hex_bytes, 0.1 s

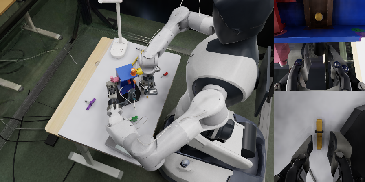R 63 1226 781, 0 97 -24, -100 -1 -5, 26. L -135 1072 735, -14 -1 99, 0 100 1, 31. Camera 1244, 0 84 54, 100 0 0

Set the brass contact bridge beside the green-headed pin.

805802805800800800CB1800800800800800800BF5
